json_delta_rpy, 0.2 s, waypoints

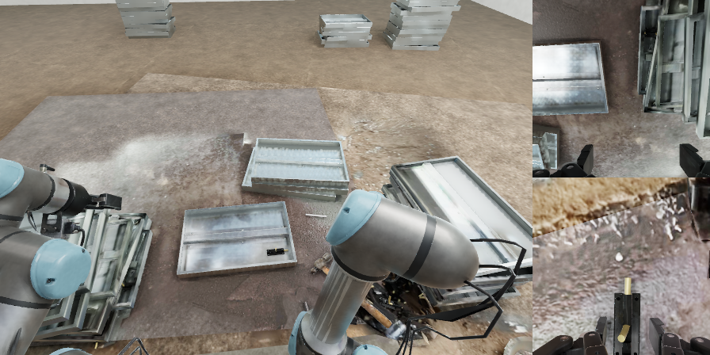R 449 -442 17, 0 0 -100, -95 31 0, 47. L 376 363 449, 49 -1 -87, -1 100 -1, 88. Camera -71 -48 1001, 69 -4 -72, -6 -100 0

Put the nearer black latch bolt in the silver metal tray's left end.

{"right": {"position": {"x": -0.1, "y": 0.3, "z": -3.2}, "rotation": {"roll": 0.0, "pitch": 0.0, "yaw": 0.1}, "grip": 0.07}}
